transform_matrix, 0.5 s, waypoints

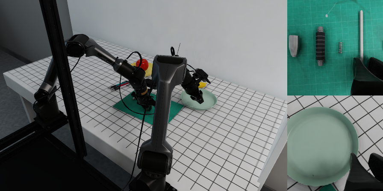R 471 -209 79, 49 -34 -81, -58 -82 0, 26. L 321 -21 19, 40 0 -92, 1 -100 0, 17. Camera -351 -530 668, 64 51 -56, 63 -78 1
right matrix: 0.658 -0.575 0.485 0.471 -0.464 -0.818 -0.341 -0.209 0.593 0.000 -0.805 0.079; gripper: 0.026
left matrix: 0.916 0.007 0.401 0.321 0.006 -1.000 0.004 -0.021 0.401 -0.001 -0.916 0.019; gripper: 0.017

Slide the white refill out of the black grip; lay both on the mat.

right matrix: 0.659 -0.575 0.485 0.470 -0.463 -0.818 -0.341 -0.209 0.593 0.000 -0.805 0.079
left matrix: 0.913 0.008 0.407 0.321 0.005 -1.000 0.008 -0.021 0.407 -0.005 -0.913 0.018; gripper: 0.000
